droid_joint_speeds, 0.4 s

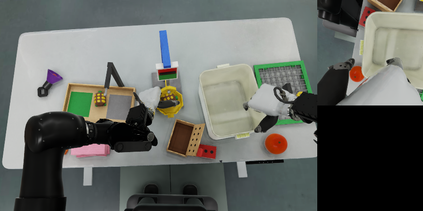R joints 122 -62 -51 105 -91 12 14, 341 -262 132, -18 9 -98, 95 28 -15, 60, tips 41 84 228, 50 164 224, 11 109 168, -6 123 161, -22 138 155. L joints -89 1 31 -84 17 44 35, 437 -1 15, 21 -61 -77, 71 64 -31, 63, tips -50 82 231, -59 163 227, -16 105 170, 1 120 164, 17 134 159. Camera 160 -10 869, 29 5 -96, 1 -100 -5

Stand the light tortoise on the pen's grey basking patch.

[0.00, 0.00, 0.00, 0.00, 0.00, 0.00, 0.00, 0.37, 0.000, 0.000, 0.000, 0.000, 0.000, 0.000, 0.000, 0.000, 0.000, 0.000, 0.000, 0.000, 0.000, 0.000, 0.000, -0.11, 0.14, -0.05, -0.18, 0.04, -0.01, 0.08, 0.30, 0.000, 0.000, 0.000, 0.000, 0.000, 0.000, 0.000, 0.000, 0.000, 0.000, 0.000, 0.000, 0.000, 0.000, 0.000]
